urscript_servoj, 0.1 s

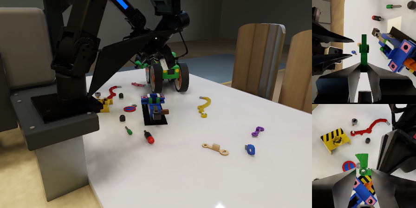R joints 17 114 71 -34 -42 90, 340 -30 219, -6 70 -71, 95 27 19, 22. L joints -15 136 95 -49 62 -6, 371 -12 193, -26 -84 -48, -3 50 -86, 11. Camera -146 -737 383, 56 74 -37, 79 -61 0
servoj([0.2914, 1.9911, 1.2350, -0.6021, -0.7306, 1.5627]) # right
rq_move(188) # right
servoj([-0.2551, 2.3821, 1.6619, -0.8491, 1.0827, -0.1132]) # left
rq_move(222) # left

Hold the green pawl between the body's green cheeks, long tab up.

servoj([0.2687, 1.9735, 1.2610, -0.6796, -0.7421, 1.5159]) # right
rq_move(189) # right
servoj([-0.2551, 2.3811, 1.6619, -0.8491, 1.0826, -0.1132]) # left
rq_move(255) # left
